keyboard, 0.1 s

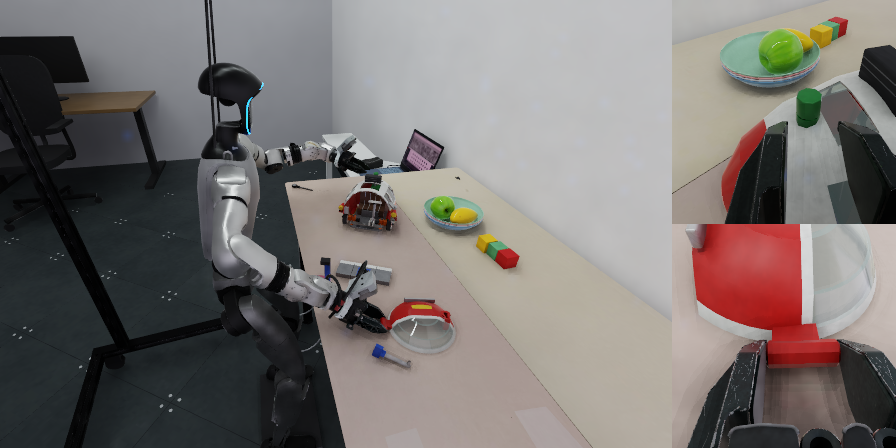R 103 573 514, 87 49 -10, -5 -11 -99, 36. L 102 447 1071, 86 21 -47, -48 0 -88, 27. Camera 587, 0 53 85, 100 0 0

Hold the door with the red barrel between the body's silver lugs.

R> r9 x36 L> a4 r7 s3 k1 e1 x10
